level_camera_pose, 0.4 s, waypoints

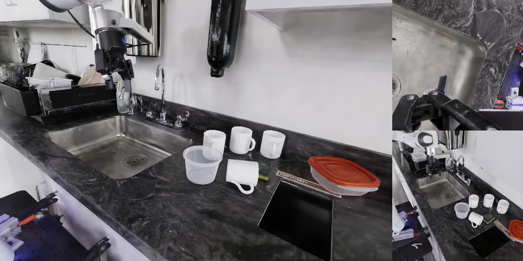R -219 123 600, 19 95 -26, -23 -22 -95, 89. Camera 497, 3 36 93, 100 -7 0
R445531400519595474477478405089

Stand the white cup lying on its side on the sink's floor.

R485539389522593472484475405089
